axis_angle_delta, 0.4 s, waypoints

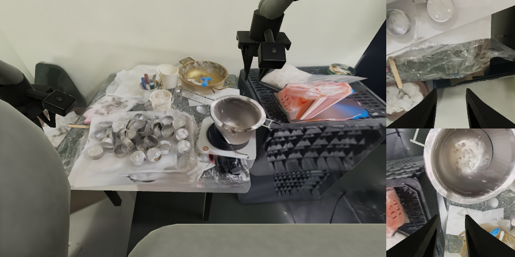R 479 -86 209, 0 0 -100, 8 100 0, 30. L 381 411 123, 0 0 -100, -99 16 0, 32. Base. Camera 64 61 450, 70 0 -72, 0 -100 0

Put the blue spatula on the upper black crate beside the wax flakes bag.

right position: 0.0 0.0 0.0; rotation: -0.79 0.05 -0.61 0.1; gripper: 3.0
left position: 0.0 0.0 0.0; rotation: -0.25 -0.32 -0.92 0.1; gripper: 3.2
base: 1.9 0.4 0.0
